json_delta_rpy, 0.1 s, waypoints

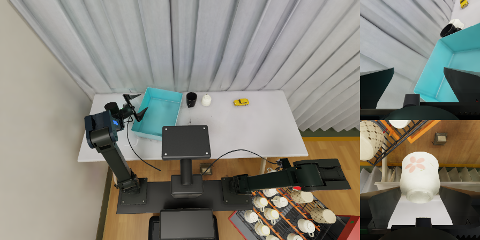R 71 -506 49, 38 8 -92, -7 100 6, 63. L 449 231 205, 69 -71 -16, -53 -34 -78, 84. Camera -84 23 993, 47 0 -88, 0 -100 0

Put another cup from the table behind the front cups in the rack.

{"right": {"position": {"x": -58.4, "y": -13.4, "z": -17.3}, "rotation": {"roll": 1.9, "pitch": -1.5, "yaw": -1.8}, "grip": 0.27}, "left": {"position": {"x": 0.1, "y": -0.5, "z": 0.5}}}
